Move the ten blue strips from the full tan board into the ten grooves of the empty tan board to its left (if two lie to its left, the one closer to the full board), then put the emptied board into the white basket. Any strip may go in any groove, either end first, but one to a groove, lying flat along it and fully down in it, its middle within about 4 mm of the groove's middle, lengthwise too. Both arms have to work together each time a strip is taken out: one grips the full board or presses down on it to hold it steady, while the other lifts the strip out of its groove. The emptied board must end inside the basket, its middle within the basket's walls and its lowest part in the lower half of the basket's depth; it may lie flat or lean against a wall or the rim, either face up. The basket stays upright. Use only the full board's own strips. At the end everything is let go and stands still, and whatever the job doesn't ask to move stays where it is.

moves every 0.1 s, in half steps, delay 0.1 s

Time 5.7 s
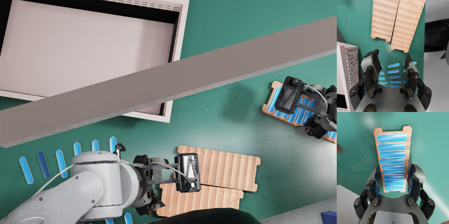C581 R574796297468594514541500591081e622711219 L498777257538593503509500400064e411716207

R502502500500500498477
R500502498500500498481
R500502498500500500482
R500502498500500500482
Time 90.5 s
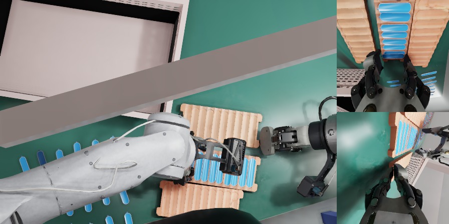C581 R548793280419558494442419496000e626700234 L513790269521598496486499401055e432704239

L496502499
hold
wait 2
R512484502 L492508501
R523468505 L484516500500502500500
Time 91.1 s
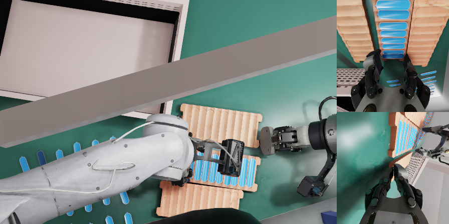C581 R548792279419558493442418496000e627699234 L512791268521598496485500401055e431704239

R545460516 L486516500
R560458522 L494510501
R551468521 L500504500
R553472521504502497524 L500502500500500502514
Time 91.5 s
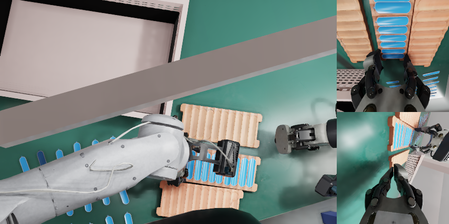C581 R556786280419558493442418496000e630693233 L511793269520598496485499401055e431705239

R562472522502502500524
R558478522502502498517 L502500500500500500496
R549480521504502497531 L500502500500500500489
R545476520504502499529 L500502500500500500493
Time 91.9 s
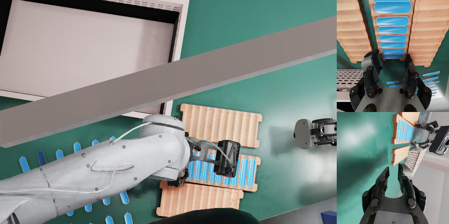C581 R566782282419558493442419496029e632688233 L511793269520598496485499401061e431705239

R532486516502502500518 L500500500500500500506
R514494512 L500500500500500500506
R501494510 L500490500
R499494510 L500482500
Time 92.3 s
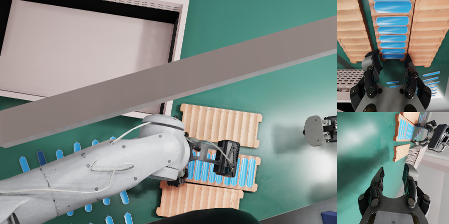C581 R571780283419559493441419497052e633686233 L511793268520598496485499401062e431704239

R499494510 L520464499
R499494510 L534456499502498498500
R501494508 L538460499
R501496506 L534478497
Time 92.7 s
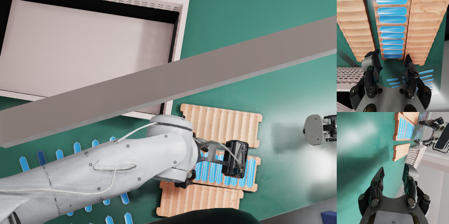C581 R571780284419558494442419496052e633686233 L515786267521598496485499401062e433704240

R501498504 L532488498
L530492496
L524496499
L520496497
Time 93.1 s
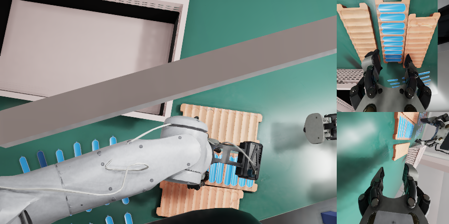C581 R571779284419558494442419496052e633686233 L521785267521598497485500401062e436704241

L516496498
L514498498500500498500
L514498498
L514498500
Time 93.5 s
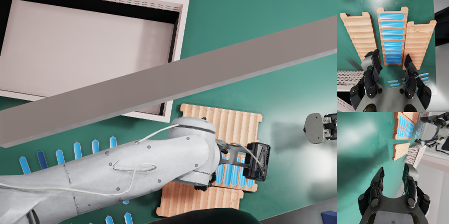C581 R571779284419558494442419496052e633686233 L524784266521598497485500401062e439704241

L512496500
L506498499
hold
hold
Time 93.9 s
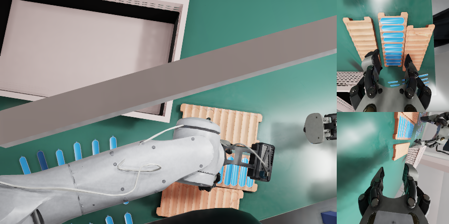C581 R571779284419558494442419496052e633686233 L526784266521598497485500401062e441704242

hold
L503496518501498506518
L503494536502498512518
L504492560502500514511
L504494568502498514500
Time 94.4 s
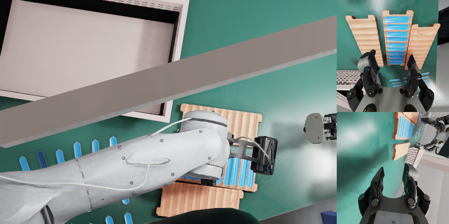C581 R571779284419558494442419496052e633686233 L526783271516599497485499401079e445703243

L504496556503498510500
L504504542503500506500
L501512538501500506500
L499514536501498508500
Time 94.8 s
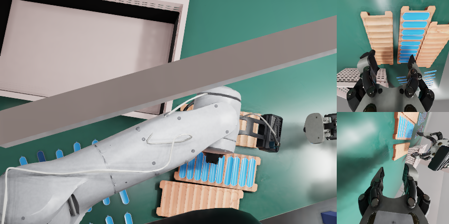C581 R571779284419558494442419496052e633686233 L527784282509600498486499401080e455699246

L500510528501498506500
L499508522503500506500
L498506516
L501506510501500504500
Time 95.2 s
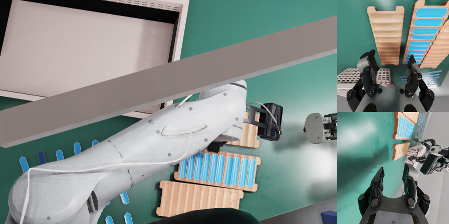C581 R571779284419558494442419496052e633686233 L527786286505600499487500401080e461698246

L500508512501500506500
L500508512
L500508512501500506500
L498510512501500508500
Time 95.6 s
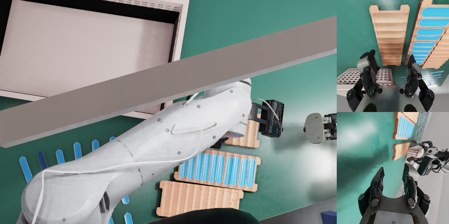C581 R571779284419558494442419496052e633686233 L527788288502600499487499401080e465697245

L503506506
hold
hold
hold
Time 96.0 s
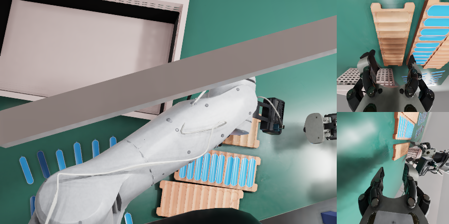C581 R571779284419558494442419496052e633686233 L527789289500600500487500401080e470697244

hold
L500516500
L502532500
L500534498
L500528498
L500518498
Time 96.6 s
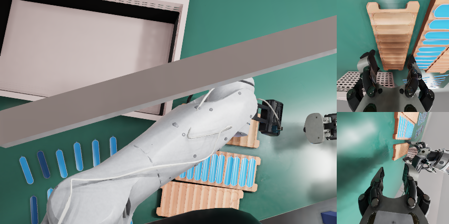C581 R571779284419558494442419496052e633686233 L527795290500600501486501401080e473698242

L504512497
L504506499498498500478
L504504499496498501478
L502502500498500502487
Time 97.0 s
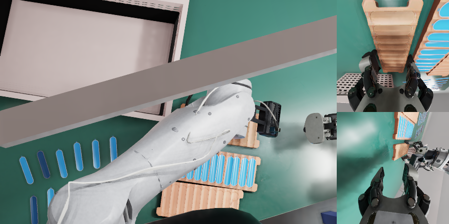C581 R571779284419558494442419496052e633686233 L527796289500600501487501401073e473700241

L502502500498500502487
L502502500496500501487
L502484500
L502468500
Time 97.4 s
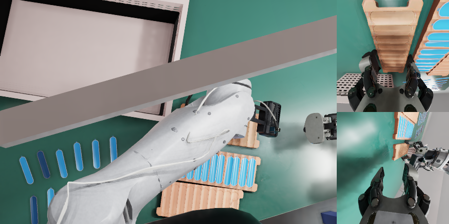C581 R571779284419558494442419496052e633686233 L526795289500600499487499401073e472700241

L505438505
L501418508504500499490
L501398510506500499490
L501386508506502497490e447460538
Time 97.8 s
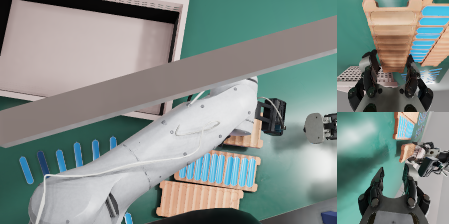C581 R571779284419558494442419496052e633686233 L527781288499600499487499401073e465697245

L490388518506502497490e445448540
L466396529508502501490
L448440536508500501490
L439478541506500499490
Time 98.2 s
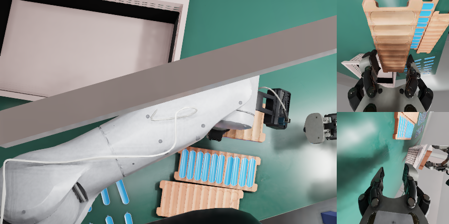C581 R571779284419558494442419496052e633686233 L522762291500600502486502401073e455690250

L431498540e446466516
L454496531e462458517
L450494533506502503490
L442496534
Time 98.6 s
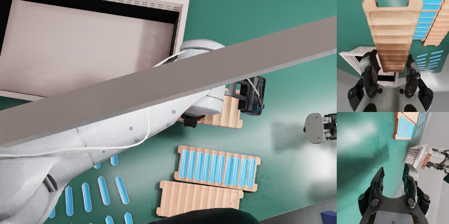C581 R571779284419558494442419496052e633686233 L513763296501600503486503401073e447686252

L429498540
L454496529e469464508
L456494528506498499490e469458510
L437492539506502501490
